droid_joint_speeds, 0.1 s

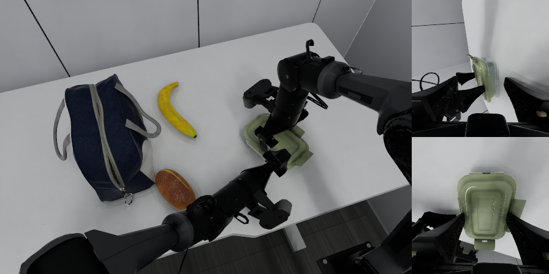R joints 6 104 -67 1 60 -23, 327 -277 64, -2 1 -100, 44 -90 -2, 84. L joints -66 131 -77 -5 -27 104, 252 -229 68, 42 -83 -37, 2 42 -91, 100. Camera 30 -6 671, 49 -15 -86, -29 -96 0

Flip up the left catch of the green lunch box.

[0.02, -0.03, 0.05, -0.02, -0.05, 0.03, 0.20, 0.00, 0.33, -0.66, -0.06, 0.33, 0.06, 0.00]
